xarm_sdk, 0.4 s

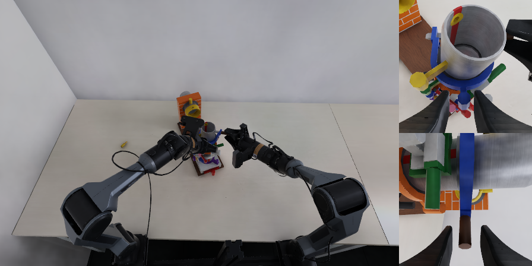R 382 -57 201, 65 72 -23, 25 8 96, 27. L 317 48 233, 52 -31 -79, -33 -93 15, 23. Camera -117 41 929, 57 2 -82, 3 -100 0
right.set_servo_cartesian([381.6, -56.7, 200.7, 103.6, -7.3, 136.0])
right.set_gripper_position(232)
left.set_servo_cartesian([317.2, 48.5, 232.6, 169.1, -36.3, -12.8])
left.set_gripper_position(198)

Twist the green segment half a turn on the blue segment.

right.set_servo_cartesian([366.3, -68.3, 207.0, 104.3, -21.0, 136.8])
right.set_gripper_position(301)
left.set_servo_cartesian([317.9, 95.5, 249.9, 173.0, -37.9, -27.5])
left.set_gripper_position(199)
